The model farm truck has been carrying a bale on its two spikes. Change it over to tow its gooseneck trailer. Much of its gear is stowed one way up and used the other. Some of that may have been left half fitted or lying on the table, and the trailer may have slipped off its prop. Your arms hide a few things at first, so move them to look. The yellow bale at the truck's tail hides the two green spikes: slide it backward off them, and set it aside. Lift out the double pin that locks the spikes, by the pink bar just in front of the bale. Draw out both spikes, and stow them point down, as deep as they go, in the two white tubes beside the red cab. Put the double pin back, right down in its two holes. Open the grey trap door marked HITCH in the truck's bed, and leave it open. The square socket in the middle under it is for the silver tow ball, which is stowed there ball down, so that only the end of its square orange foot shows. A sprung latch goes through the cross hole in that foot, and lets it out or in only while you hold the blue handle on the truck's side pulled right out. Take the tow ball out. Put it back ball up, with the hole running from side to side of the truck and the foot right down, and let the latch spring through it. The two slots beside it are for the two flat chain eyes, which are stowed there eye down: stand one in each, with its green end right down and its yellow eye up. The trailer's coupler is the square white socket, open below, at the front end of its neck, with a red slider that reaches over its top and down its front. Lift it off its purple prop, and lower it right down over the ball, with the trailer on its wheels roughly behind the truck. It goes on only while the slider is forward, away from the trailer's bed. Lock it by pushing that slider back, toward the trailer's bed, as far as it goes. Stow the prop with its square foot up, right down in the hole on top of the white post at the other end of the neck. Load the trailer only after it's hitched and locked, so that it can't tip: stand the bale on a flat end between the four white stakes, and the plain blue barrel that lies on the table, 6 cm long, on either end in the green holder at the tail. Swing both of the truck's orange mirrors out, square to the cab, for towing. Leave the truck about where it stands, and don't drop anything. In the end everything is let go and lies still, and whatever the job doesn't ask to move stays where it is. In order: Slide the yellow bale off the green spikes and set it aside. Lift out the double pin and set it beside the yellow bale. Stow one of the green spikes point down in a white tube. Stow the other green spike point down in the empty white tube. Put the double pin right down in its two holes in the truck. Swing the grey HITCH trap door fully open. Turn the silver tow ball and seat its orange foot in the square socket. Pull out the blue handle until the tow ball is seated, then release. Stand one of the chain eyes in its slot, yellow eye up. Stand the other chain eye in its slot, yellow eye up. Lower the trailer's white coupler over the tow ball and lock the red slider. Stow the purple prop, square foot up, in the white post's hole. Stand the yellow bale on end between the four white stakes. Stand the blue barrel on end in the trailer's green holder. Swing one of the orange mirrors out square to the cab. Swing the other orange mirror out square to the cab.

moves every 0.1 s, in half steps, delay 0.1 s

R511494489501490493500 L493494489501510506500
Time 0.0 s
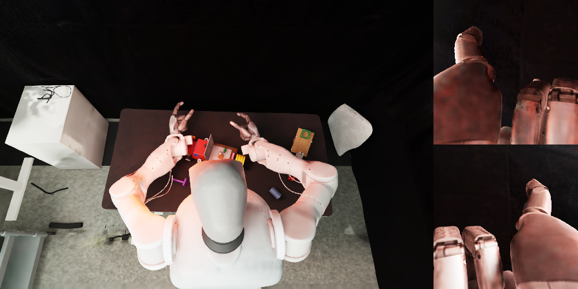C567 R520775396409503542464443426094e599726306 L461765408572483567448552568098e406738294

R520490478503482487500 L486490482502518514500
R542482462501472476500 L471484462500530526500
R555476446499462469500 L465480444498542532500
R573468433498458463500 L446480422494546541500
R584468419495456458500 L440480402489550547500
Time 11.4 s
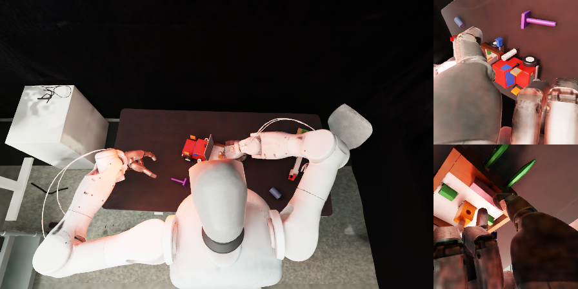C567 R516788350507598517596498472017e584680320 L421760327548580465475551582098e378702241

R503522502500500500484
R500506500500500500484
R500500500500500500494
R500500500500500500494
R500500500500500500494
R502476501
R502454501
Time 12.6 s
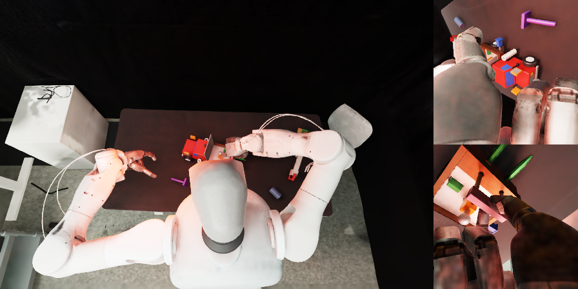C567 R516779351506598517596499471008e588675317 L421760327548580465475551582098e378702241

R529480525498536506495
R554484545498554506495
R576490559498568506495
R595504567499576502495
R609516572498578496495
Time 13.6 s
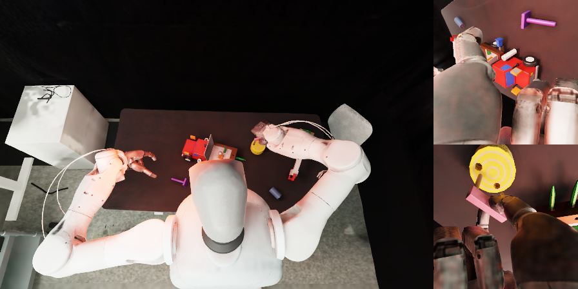C567 R551783376517598503525499403007e601681310 L421760327548580465475551582098e378702241

R504522501
R500512500
hold
hold
hold
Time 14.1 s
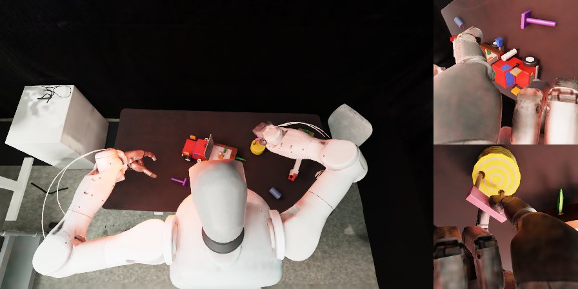C567 R553786376518598502521498402007e600683311 L421760327548580465475551582098e378702241

R497506500506502502495
R494514501509506505495
R498522499503504502495
R500524500
R500514500
R498504499
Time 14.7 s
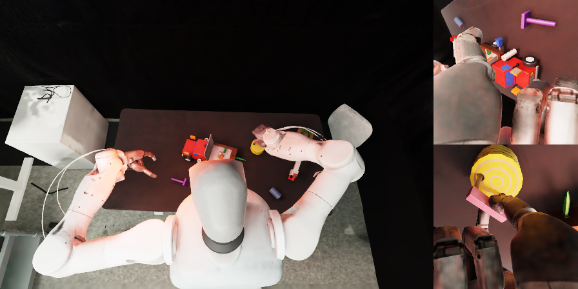C567 R552790377516599505519502402007e599686312 L421760327548580465475551582098e378702241

hold
hold
R500518500
R500536500
R500538500
R500534500
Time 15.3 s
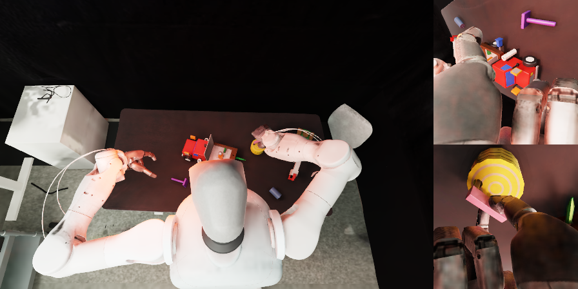C567 R552795377516599505519502402007e598689314 L421760327548580465475551582098e378702241

R498518499500500500517
R498504499500500500517
R500500500500500500511
hold
hold
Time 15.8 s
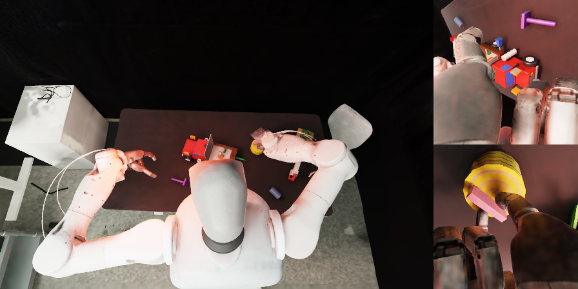C567 R552798376516599505519502402020e597691315 L421760327548580465475551582098e378702241

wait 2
R496478499
R494456498
R496456499
R496466499
R495482496501504508500
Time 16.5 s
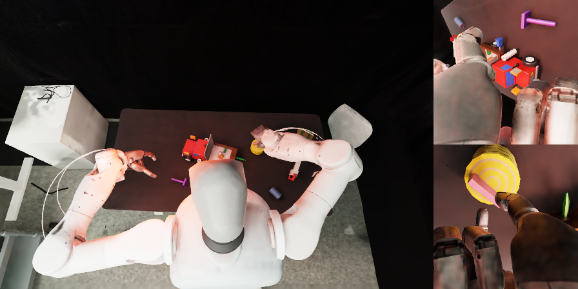C567 R551792376516599505519502402020e598687313 L421760327548580465475551582098e378702241

R495492493502508514500
R490496484502512527500
R483494476503516538500
R473496451502522555500
R461498429503526568500
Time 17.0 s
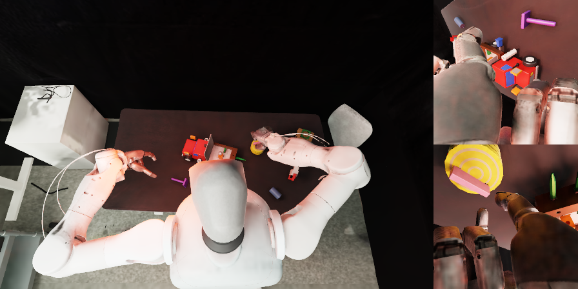C567 R547788371491599507507508401020e606690307 L421760327548580465475551582098e378702241

R457506413501524564500
R449512399499522560500
R452522409497522553505
R456528420495520545505
R465524444497516530500
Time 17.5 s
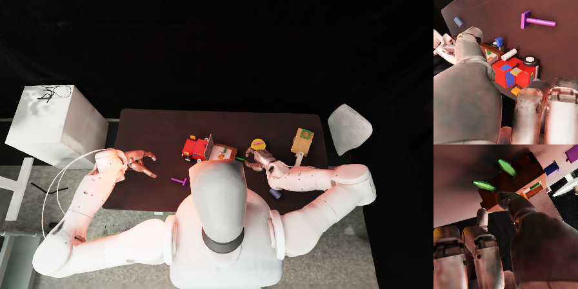C567 R535791348441579515481505402023e615702296 L421760327548580465475551582098e378702241

R477522467497514520500e501550486
R490512487499508512500e505534484
R502506494
hold
hold
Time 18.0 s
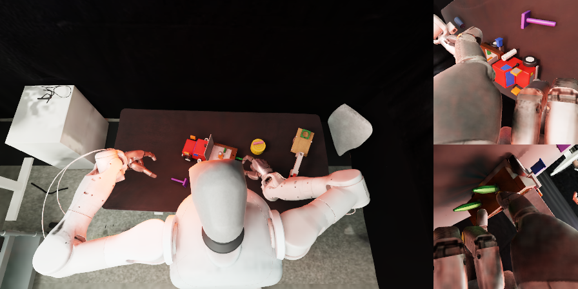C567 R531794342432571519473500404024e614711295 L421760327548580465475551582098e378702242

hold
R486516505500500500492 L515496514505504497491
R471530511498500499492 L532492527512508491491
R468532508 L555486543518514486487
R472528506e487540497 L569482554522518482491
R486516502500498500483e503534480 L585478564527520478485
R500506497500500500483 L594474571531522476488
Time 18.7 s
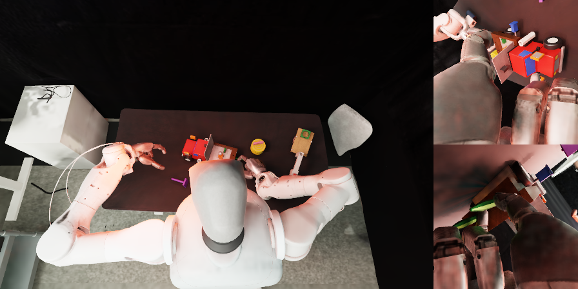C567 R524800345432571519473500404013e610718298 L434756338554579472490539591076e377704250

R501500498500500500494 L597474571533522475484
R500502500500500500494 L598476569534520473488
R500502500500500500494e510516477 L599478568535520472481
Re512518471 L601480566537520473487
R522502492 L603484563538518471483
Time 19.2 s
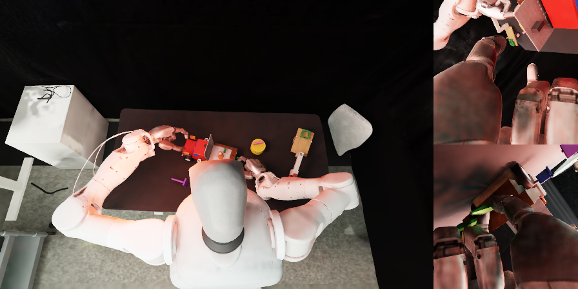C567 R524801344432571519474500404008e612720294 L460750357569571485514507599042e381709271

R541500486 L606486560540516468488
R541502486 L594494546535512472500
R534502489e522500459 L584500535531510476500
R526490493499502502494e523498457 L561504522524506483500
R522480497 L541506512514504488500
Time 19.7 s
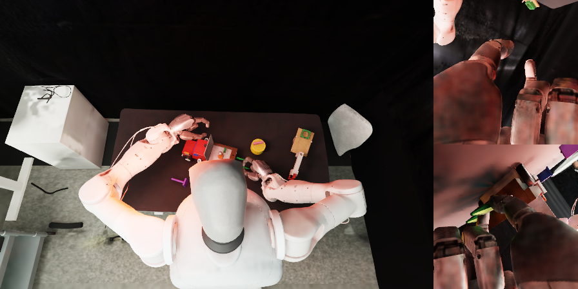C567 R532800342432571519473500404008e616718288 L484748371584555498523470593027e391718290

R519450512506500505494 L518504506507502495500
R517426521514498508494 L506500499
R492414537521494506494
R465406551526488505494
R444412558529486508494e492512514
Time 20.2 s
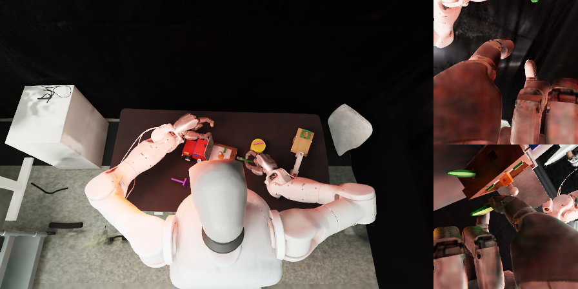C567 R533782349427563525475510404008e620713284 L488748372586552499523465591027e394721292

R433420559529488508494e482526526
R427430557525492507494
R423430559524494508494 Le501512496
R432440551518496509494 Le501512496
R444452542514500508494
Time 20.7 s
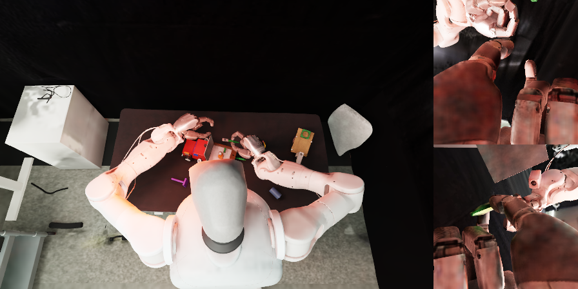C567 R514761364419549533482532407008e613718293 L488748372586552499523464591027e394721292

R462468529508502506494e479532511
R475480519505500504494e487532497
R493496509
R503502502
R507504501
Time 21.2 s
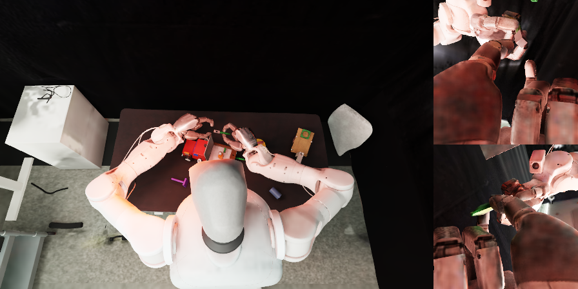C567 R505754370417543535480536409008e608722298 L488748372586552499523465591027e394722292

R506504502
R506504502
R506504502
R504502501
hold
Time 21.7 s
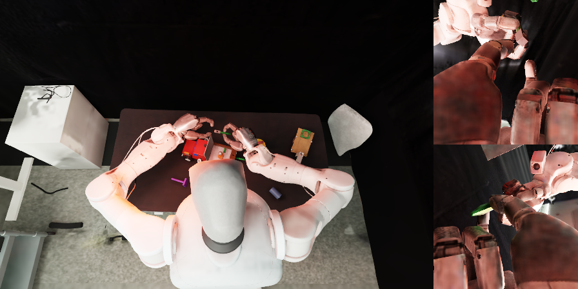C567 R506754370417544536480536409008e609723297 L488748372586552499523465591027e394722292

hold
hold
L517510501501498498491
L534520499504496498491
L534520499
L528516499
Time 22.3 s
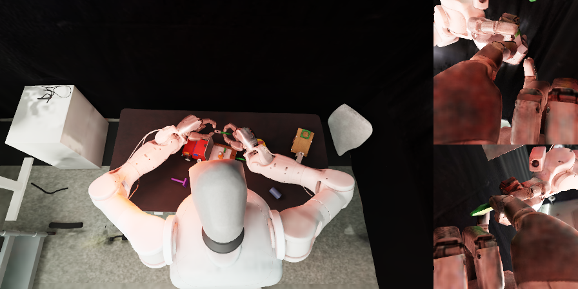C567 R506754370418544536480536409008e609723297 L492751372586551501521463591018e396724293

Re500514490 L516508500500500500482
Re500514490 L503502500500500500482
L499500502500500500491
L499500502500500500491
L499500502500500500492
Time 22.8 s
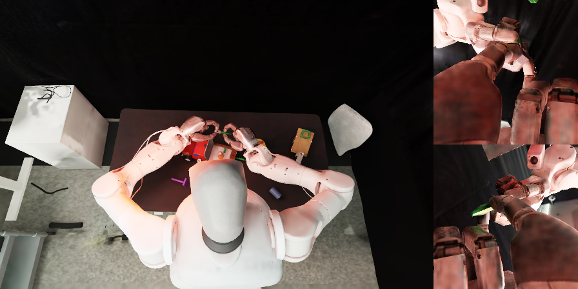C567 R506754370418544536480536409008e609724296 L495753372586551501521463590011e397725294

R500500500500500500520
R500500500500500500520
R500500500500500500513
hold
hold
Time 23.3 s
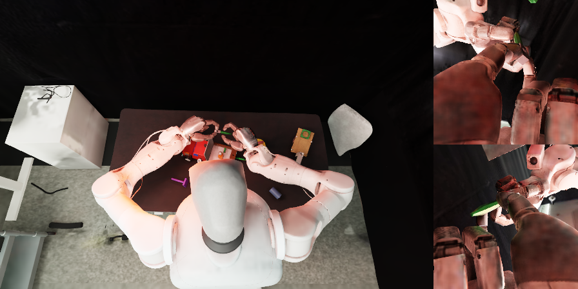C567 R506754370418544536480536409023e609724295 L495753372586551501521463590010e397725294

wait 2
R520490490
R539480482
R538484487
R530490488
R532512485495502496500 L492504484505506509492
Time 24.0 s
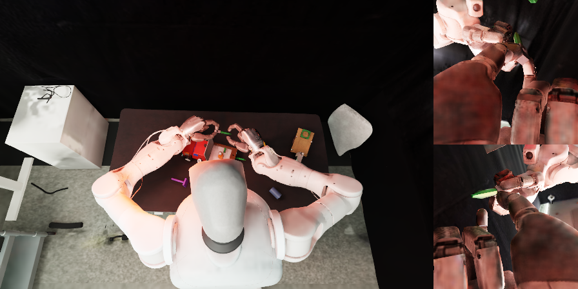C567 R512751367417544535480536409023e614721291 L495753372586551501521463590010e397724294

R540530481491504495500e519496466 L485508468511512519492
R552562472482506491500e522498459 L469512443518520532492
R563590465475508486500 L458518421522528543492
R562606462471510485500 L446524407527534547492
R558618462467510484500 L439528396532538550492
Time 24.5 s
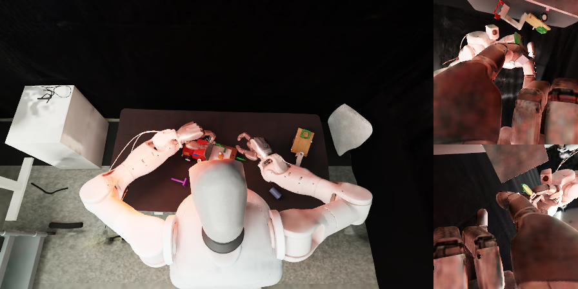C567 R525766360423556532478524405023e619719283 L488756357568573496549459577010e390717289

R546614467468508485500 L440532425539544554492
R535606472470508487500 L441536452545548556492
R518578481478506493500 L457532487545554550492
R506554489485504496500 L472528513543558546492
R499526494491502498500 L486518527539556541492
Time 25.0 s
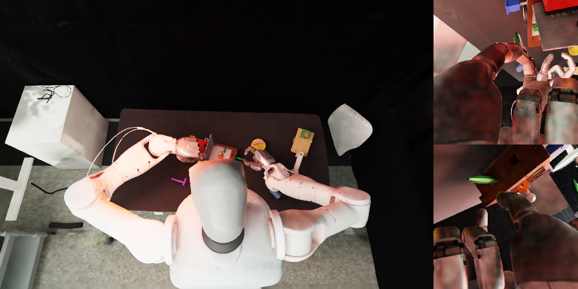C567 R534792353432570521473502404023e619721281 L475765343526596508592473530010e387704286

R498506499 L492514529533552539492
L498512522523542528492
L503508515515532520492e563438539
L503506510507520513492e549454525
L501504506504512508492
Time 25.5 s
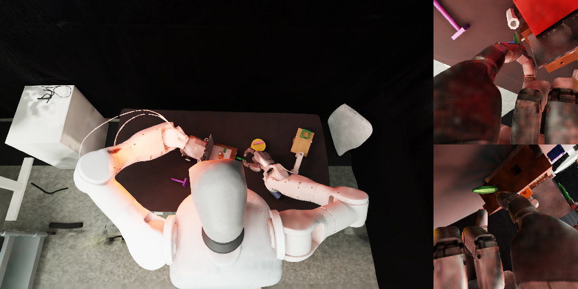C567 R534794353432571519473500404023e618722281 L474768348506597525599497488010e402680301

L502512501502506504492
L500518500e526482513
L500512500e522480507
hold
hold
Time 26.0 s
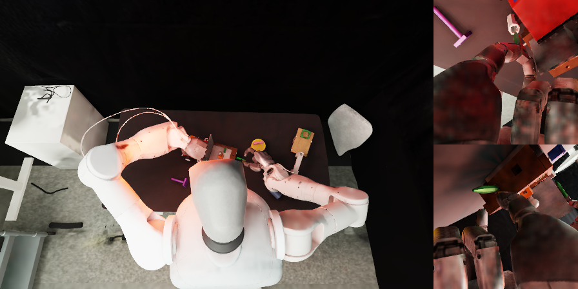C567 R534794353432571519473500404023e618722281 L474771349504597526599500484010e408675304

hold
L500502500500500503492
L500506500502500507492
L500512500e530478511
L500518500e536476513
L499528502
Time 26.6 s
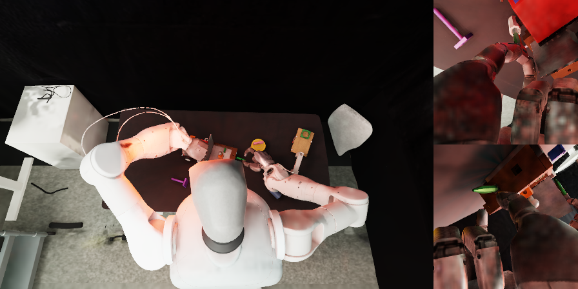C567 R534794353432571519473500404023e618722281 L474773349501596527599503484010e412673306

L500536500
L500540500e532504520
L500544500e538502522
L500538500
L501530498
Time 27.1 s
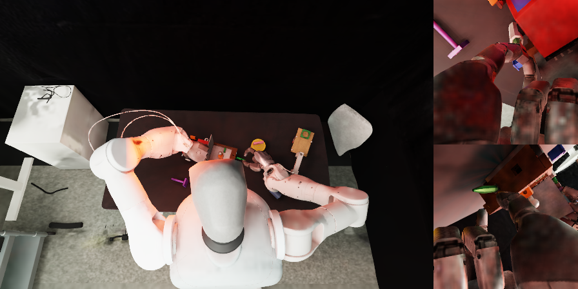C567 R534794353432571519473500404023e618722281 L474781349501596527599503484010e418674310

L500500500
L500500500
L500500503
hold
hold
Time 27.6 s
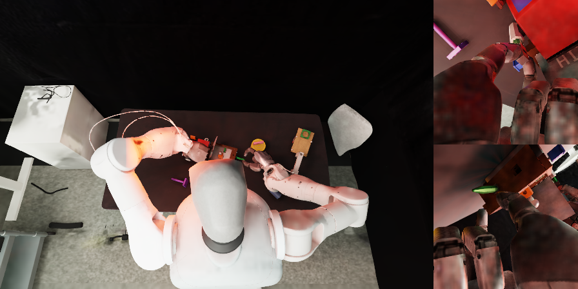C567 R534794353432571519473500404023e618722281 L474783349501596527599503484010e418675310

hold
hold
L500496500
L500492500
L500496500
Le512492501
